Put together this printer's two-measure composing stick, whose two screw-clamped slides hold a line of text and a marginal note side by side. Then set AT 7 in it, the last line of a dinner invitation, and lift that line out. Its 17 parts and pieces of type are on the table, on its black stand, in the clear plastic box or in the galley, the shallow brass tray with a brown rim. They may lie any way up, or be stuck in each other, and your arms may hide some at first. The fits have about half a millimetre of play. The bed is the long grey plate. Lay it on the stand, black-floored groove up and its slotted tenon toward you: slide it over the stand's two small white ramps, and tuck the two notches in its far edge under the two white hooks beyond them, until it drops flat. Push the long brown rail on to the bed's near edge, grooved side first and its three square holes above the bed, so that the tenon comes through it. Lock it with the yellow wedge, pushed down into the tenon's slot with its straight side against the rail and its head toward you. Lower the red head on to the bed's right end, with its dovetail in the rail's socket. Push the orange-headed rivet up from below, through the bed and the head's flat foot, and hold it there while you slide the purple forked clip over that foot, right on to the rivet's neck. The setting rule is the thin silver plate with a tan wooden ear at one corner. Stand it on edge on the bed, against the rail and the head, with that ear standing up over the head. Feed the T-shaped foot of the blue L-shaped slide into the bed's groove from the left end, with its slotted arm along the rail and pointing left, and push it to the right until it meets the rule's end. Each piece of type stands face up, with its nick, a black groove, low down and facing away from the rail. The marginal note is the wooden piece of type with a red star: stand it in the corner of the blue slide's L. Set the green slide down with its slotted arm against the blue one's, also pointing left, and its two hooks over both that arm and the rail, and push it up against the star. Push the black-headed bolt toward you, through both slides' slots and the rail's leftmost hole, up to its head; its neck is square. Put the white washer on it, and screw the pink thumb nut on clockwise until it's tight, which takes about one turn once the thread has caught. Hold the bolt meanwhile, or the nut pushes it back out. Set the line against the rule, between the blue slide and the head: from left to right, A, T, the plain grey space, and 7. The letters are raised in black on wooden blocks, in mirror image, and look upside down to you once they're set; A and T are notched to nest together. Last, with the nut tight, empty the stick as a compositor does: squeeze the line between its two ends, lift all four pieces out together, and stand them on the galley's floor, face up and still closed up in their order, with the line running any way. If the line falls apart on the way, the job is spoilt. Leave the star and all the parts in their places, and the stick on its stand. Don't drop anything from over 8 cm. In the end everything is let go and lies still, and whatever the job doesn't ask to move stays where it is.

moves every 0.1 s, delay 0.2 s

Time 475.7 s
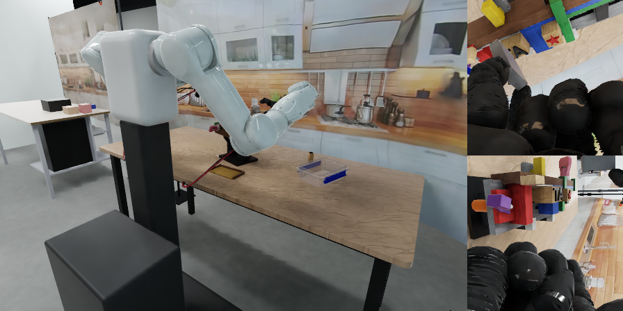C519 R530552543412493547472429435068e513550436 L492552563529594480577490564023e379534565

L528496490508501507490
L532501491509500510490
L530499489508500509490
L524509492509500509490
L520518495509500509490
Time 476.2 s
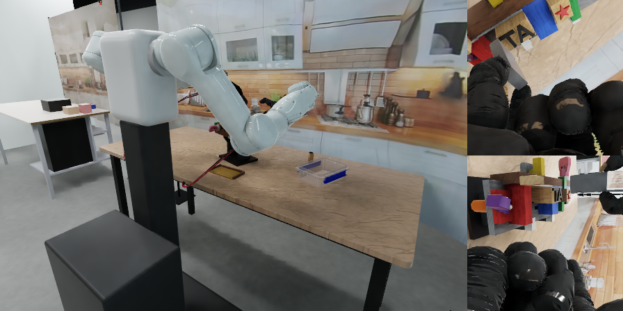C519 R530552543412493547472429435068e513550436 L507552557512599494578494562023e402529566

L516521494507500509490
L510512497504500506490
L504511499502500503490e506509491
L501512501e500513491
L499515498
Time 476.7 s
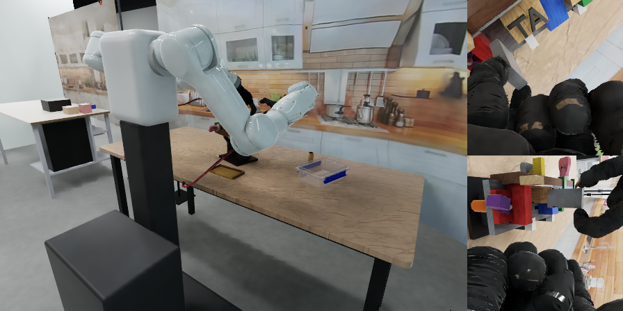C519 R530552543412493547471429435068e513550436 L513559556500600506579496562023e414527562

L500512500501500501490
L500510501
L500509500
L500508501e499511493
L500508501e499512491
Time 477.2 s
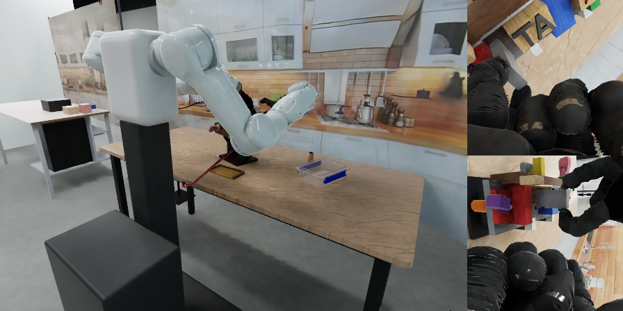C519 R530552543412493547471429435068e513550436 L513565555499600506579497561023e414530560

L499508499
L499505500
L500501501
hold
hold
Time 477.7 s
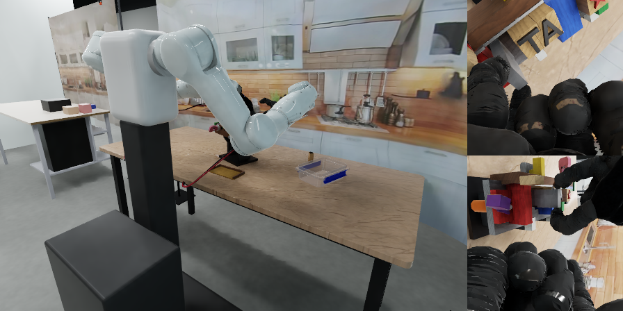C519 R530552543412493547471429435068e513550436 L513567555499600506579497561023e413533558

hold
L498501502
L496502503500499501490
L495502503
L495501503
L496501503e495507497
L497501502e497507496
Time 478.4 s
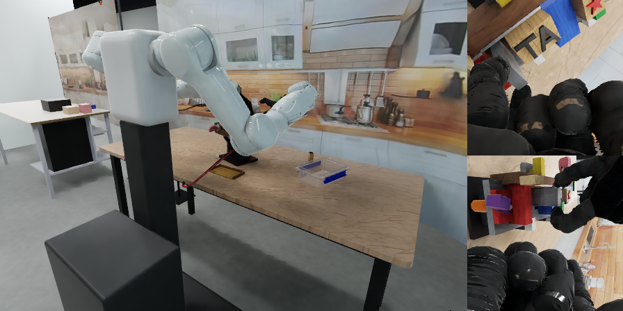C519 R530552543412493547471429435068e513550436 L512568556498600506578498562023e413534558

L498502499
L498501500
hold
hold
hold
